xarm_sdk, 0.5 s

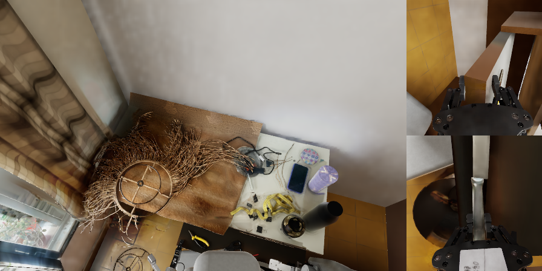R 90 -332 -99, 7 19 -98, 96 -28 1, 17. L 215 182 -146, 87 -26 -41, 40 -12 91, 39. Camera 53 44 1311, 49 1 -87, 0 -100 -1
right.set_servo_cartesian([89.5, -332.2, -99.3, 179.4, -11.8, 73.6])
right.set_gripper_position(208)
left.set_servo_cartesian([215.4, 181.5, -145.6, 114.4, -0.2, 73.5])
left.set_gripper_position(473)

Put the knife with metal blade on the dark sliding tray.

right.set_servo_cartesian([84.2, -337.5, -115.9, 179.8, -11.8, 73.7])
right.set_gripper_position(0)
left.set_servo_cartesian([215.7, 181.4, -145.6, 114.4, -0.2, 73.5])
left.set_gripper_position(0)
